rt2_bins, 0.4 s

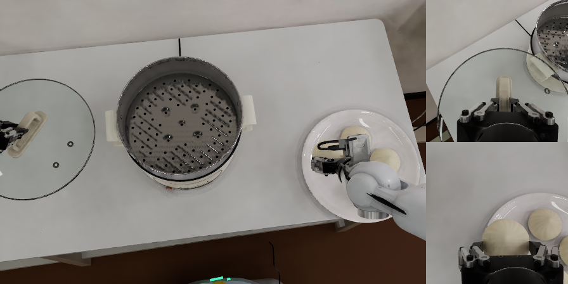R 491 -301 111, 45 1 -89, 2 -100 1, 77. L 551 398 308, 38 -26 -89, -56 -83 0, 18. Camera 188 18 1241, 31 -2 -95, -8 -100 0

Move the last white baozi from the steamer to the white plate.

0 126 114 115 129 127 129 44 128 128 128 128 128 128 255
